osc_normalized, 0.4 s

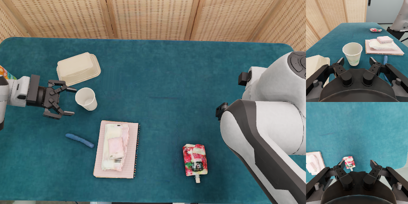R 369 -285 225, 0 0 -100, -15 -99 0, 85. L 471 275 77, 6 -86 -51, -100 -6 -2, 85. Camera 172 -29 865, 37 0 -93, 3 -100 1

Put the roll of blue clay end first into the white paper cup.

[0.000, 0.000, 0.000, 0.000, 0.000, 0.000, -0.99, -0.255, 0.086, 0.028, 0.117, -0.011, -0.194, -0.06]
